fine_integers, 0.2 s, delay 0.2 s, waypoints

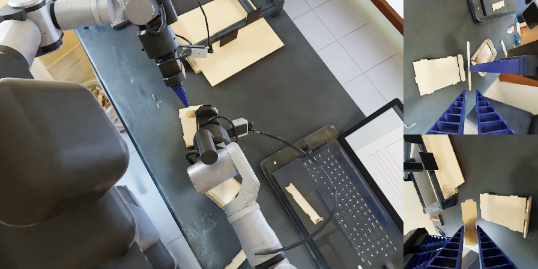R 358 62 126, 36 61 -71, -36 -61 -71, 23. L 340 109 147, -3 -75 -66, -35 -61 71, 17. Camera 159 -212 1043, 17 24 -96, 81 -59 0
35780,6171,12624,-22876,6222,-2609,2298,34024,10946,14749,22622,-4288,1490,1725

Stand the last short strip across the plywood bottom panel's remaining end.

35814,6261,12747,-22902,6302,-2595,1720,34163,9679,13389,22617,-4276,1486,1638
